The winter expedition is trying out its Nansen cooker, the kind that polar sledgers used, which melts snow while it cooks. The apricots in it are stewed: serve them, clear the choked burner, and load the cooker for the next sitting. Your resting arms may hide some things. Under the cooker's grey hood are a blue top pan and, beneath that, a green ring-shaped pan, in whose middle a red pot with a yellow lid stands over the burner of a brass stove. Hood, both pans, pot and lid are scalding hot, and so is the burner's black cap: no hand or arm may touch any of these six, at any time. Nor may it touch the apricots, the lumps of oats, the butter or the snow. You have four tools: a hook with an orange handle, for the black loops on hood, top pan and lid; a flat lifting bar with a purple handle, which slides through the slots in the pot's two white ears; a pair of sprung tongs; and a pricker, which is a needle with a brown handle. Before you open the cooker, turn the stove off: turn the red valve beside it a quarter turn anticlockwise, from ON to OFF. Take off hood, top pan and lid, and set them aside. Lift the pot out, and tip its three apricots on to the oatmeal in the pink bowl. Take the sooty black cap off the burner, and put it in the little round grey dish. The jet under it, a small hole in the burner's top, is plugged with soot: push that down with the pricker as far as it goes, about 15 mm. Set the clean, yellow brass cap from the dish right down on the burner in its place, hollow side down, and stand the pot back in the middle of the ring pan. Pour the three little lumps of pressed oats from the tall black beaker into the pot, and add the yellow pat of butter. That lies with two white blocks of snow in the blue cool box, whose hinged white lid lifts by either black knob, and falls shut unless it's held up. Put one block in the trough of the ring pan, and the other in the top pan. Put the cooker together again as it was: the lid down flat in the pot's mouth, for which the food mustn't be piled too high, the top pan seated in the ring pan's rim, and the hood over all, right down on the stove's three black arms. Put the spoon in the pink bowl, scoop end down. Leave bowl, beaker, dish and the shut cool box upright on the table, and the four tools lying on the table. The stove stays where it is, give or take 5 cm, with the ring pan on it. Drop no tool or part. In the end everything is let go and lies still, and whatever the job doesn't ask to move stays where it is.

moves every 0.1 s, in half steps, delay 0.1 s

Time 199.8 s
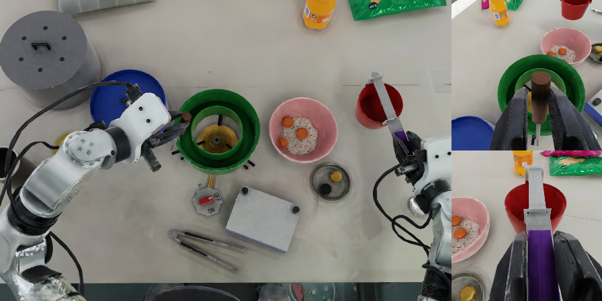C573 R577700318477536590597499525020e570680234 L485676317571549550554507416013e426671266

L552478531522484459490
L556490536520482462490
L537518526516488476490
L512534517511492491490
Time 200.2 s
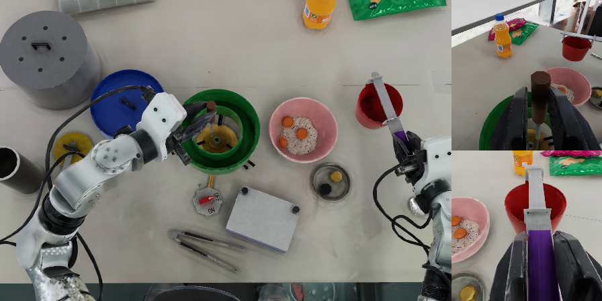C573 R577700318477536590597499525020e570680234 L495677322576527559561498421013e431683267

L499538508508496499490
L502524504508498499490
L498520504508498501490
L498516502506500501490
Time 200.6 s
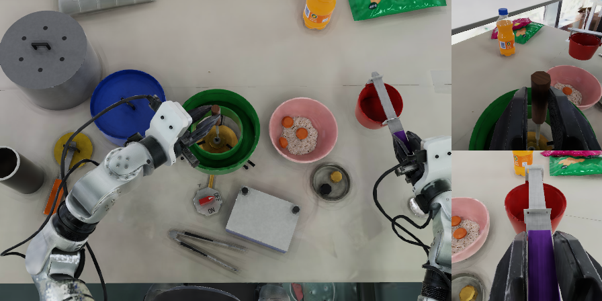C573 R577700318477536590597499525020e570680234 L496685323575525562564498423013e433688264

L498514502506500499490
L500508502
L500506502506500499490
L500504502
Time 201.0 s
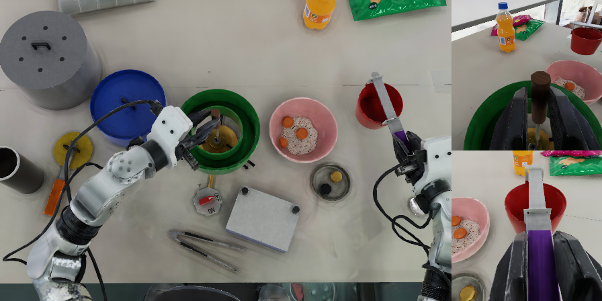C573 R577700318477536590597499525020e570680234 L496689323575524562564499423013e433691262

L500506502
L500506502
hold
L500494502
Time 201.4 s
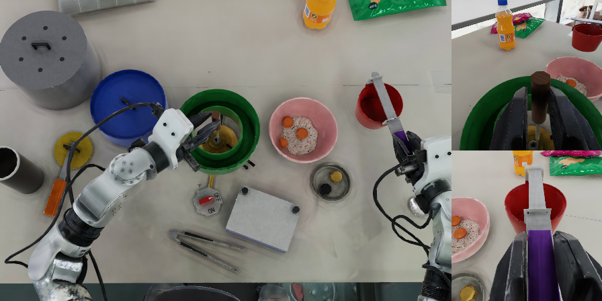C573 R577700318477536590597499525020e570680234 L496692323575524562564499423013e433692261

L500490500
L500492500
L500490500
L500490500
L500490500
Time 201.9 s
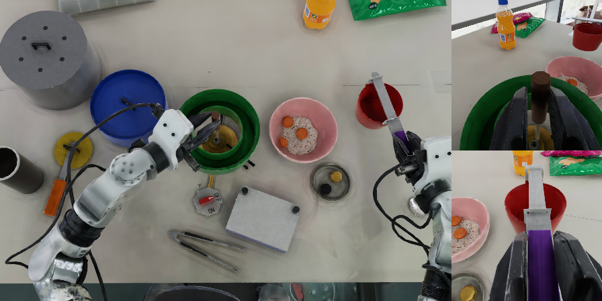C573 R577700318477536590597499525020e570680234 L496692323574524562564499423013e433692261

L500490500
L500494500
L500496500
hold
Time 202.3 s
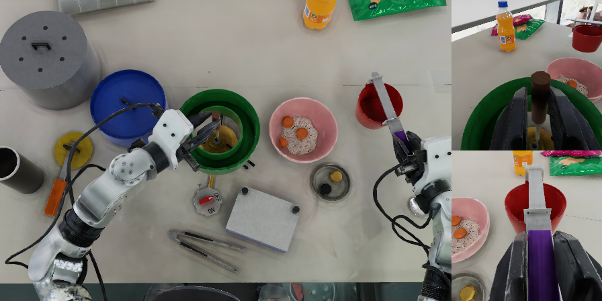C573 R577700318477536590597499525020e570680234 L496691323575523562564500423013e433692261

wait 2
L498502500502500502490
L498504502
L500506500502500504490
L502512500
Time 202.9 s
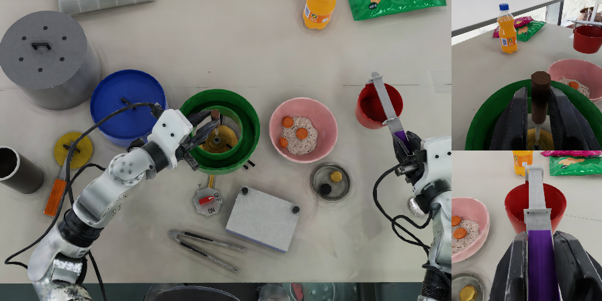C573 R577700318477536590597499525020e570680234 L496691324574522563564502423013e433692261

L500514500
L500514498
L500516500
L500520500
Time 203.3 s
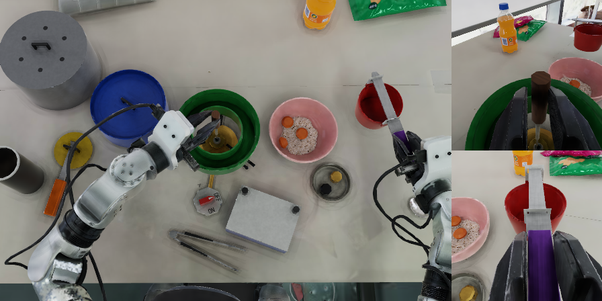C573 R577700318477536590597499525020e570680234 L496692324574523563564503423013e433692261

L500518500
L500514498
L500510500
L500510500
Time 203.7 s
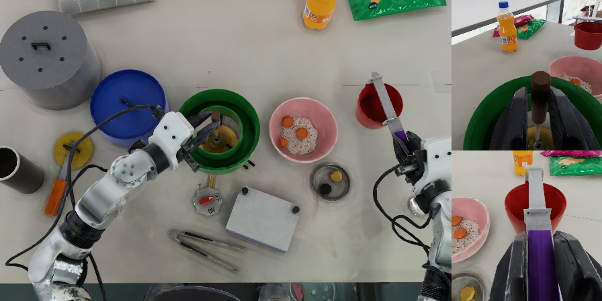C573 R577700318477536590597499525020e570680234 L496693324574522563564503423013e433692261

L500510500
L500510500
L500510500
L500508498
L500506500
L500502500
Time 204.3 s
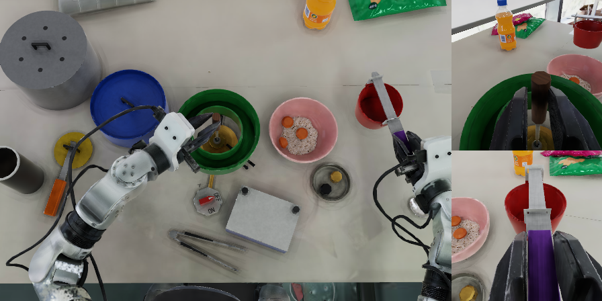C573 R577700318477536590597499525020e570680234 L496694323575523562564503423013e433693260

hold
L500506500
L500512500
L500514500
L500514500
L498514500
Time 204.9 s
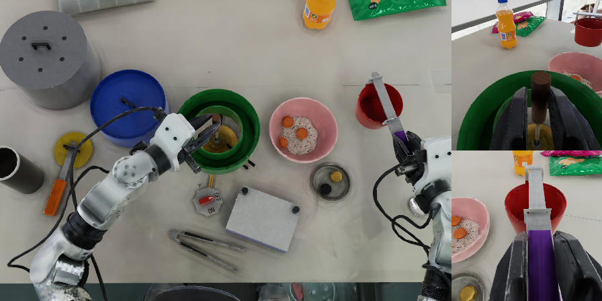C573 R577700318477536590597499525020e570680234 L496695323574523563564502423013e433693260

L500516500
L500510500
L500508500
L500508498
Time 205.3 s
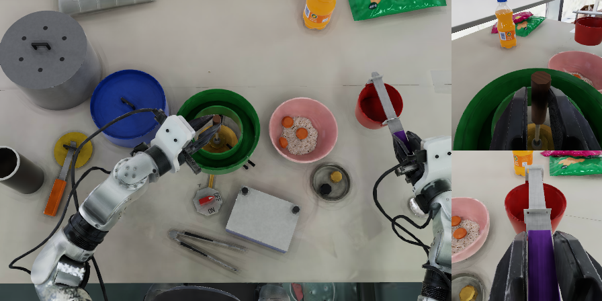C573 R577700318477536590597499525020e570680234 L496696323575522563564503423013e433694259

L498508498
L498508498
L498508498
L500508498
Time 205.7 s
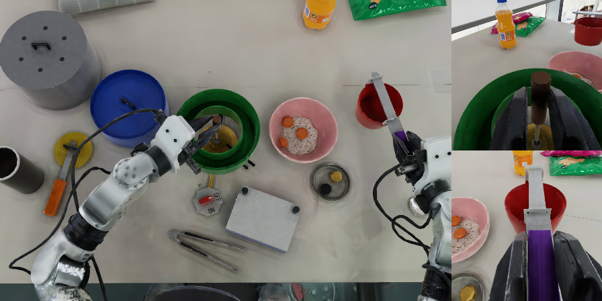C573 R577700318477536590597499525020e570680234 L496696323575522563564503423013e433694259

L500506498
L500506498
L500506500
L500506500
L500504500
L500486500
L500468500
L498440500
L498414500
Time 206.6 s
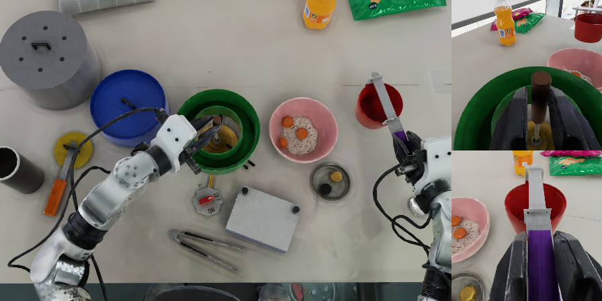C573 R577700318477536590597499525020e570680234 L496696323574526562564503423014e433692261

L500376500503500494490
L500354498503500494490
L491386487495508507490
L476428478488512521490
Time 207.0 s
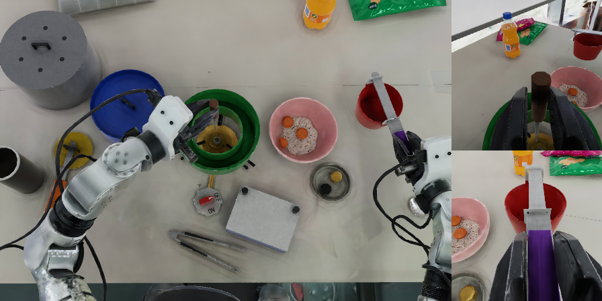C573 R577700318477536590597499525020e570680234 L495678324573528563564504423013e432684267

L467470475481514530490
L471490471479516530490
L473512469479518532490
L471520469484518534490
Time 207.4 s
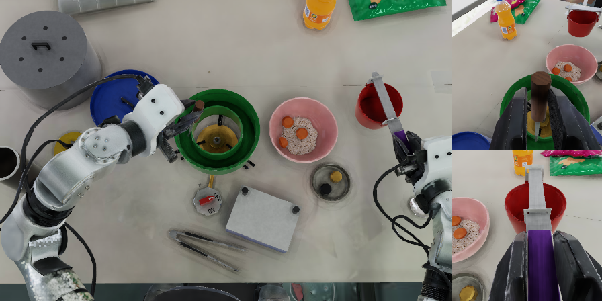C573 R577700318477536590597499525020e570680234 L489674319569550552556508418013e430670270

L469528471488516536490
L469534473490514537490
L471540471490516537490
L471544471490518537490
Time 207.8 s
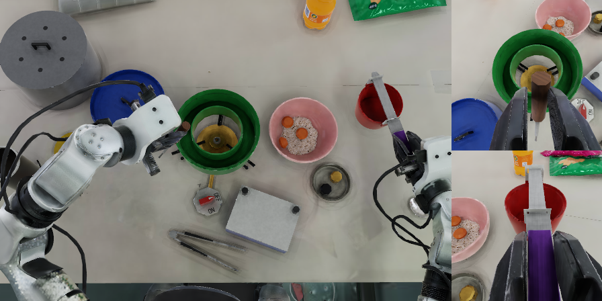C573 R577700318477536590597499525020e570680234 L482682313559571539546511412013e428663269

L469548471490516539490
L469548473492516539490
L469550473492518539490
L465550474492518539490
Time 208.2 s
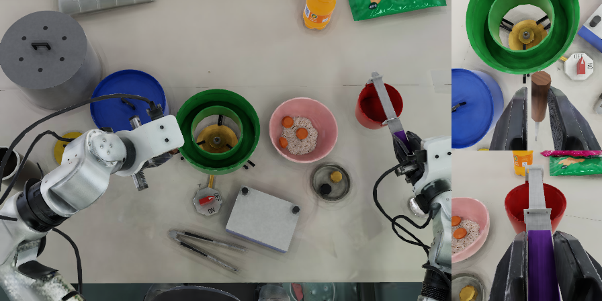C573 R577700318477536590597499525020e570680234 L475692307541587527535512407013e427660268

L465548476492518539490
L465548476492518537490
L465548478492518537490
L463550476490518537490
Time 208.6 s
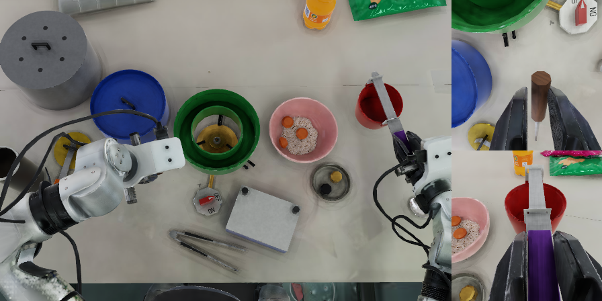C573 R577700318477536590597499525020e570680234 L468703301520597516523511403013e428658268

L463550478490518539490
L461552476490518539490
L461552476490520537490
L463550476491518533490
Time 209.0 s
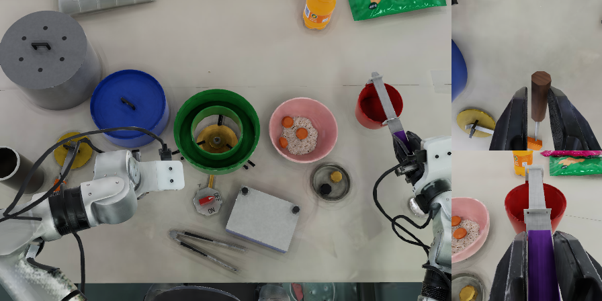C573 R577700318477536590597499525020e570680234 L460714295496600506511506401013e430659270

L476534486494514523490
L485534494498512516490e513502511
L492534497499510510490e511504511
L495534494497508506490
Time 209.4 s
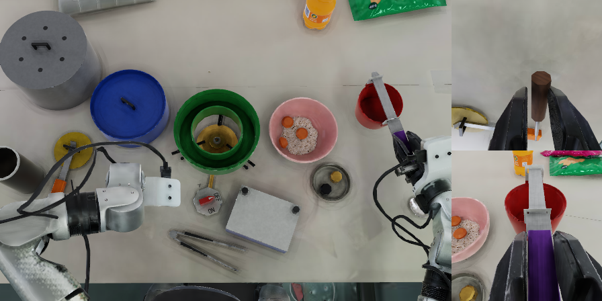C573 R577700318477536590597499525020e570680234 L454722291480598502502502400013e431660271

L498528498498504504490
L500522500500504502490
L502512504
L505510508
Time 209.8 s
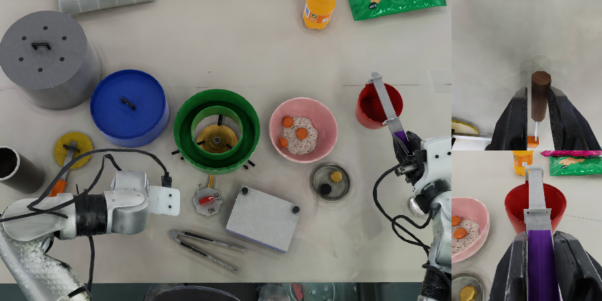C573 R577700318477536590597499525020e570680234 L453728288476597500500500400013e433663272

L509510509502504498490
L509512511
L509512513
L509510513
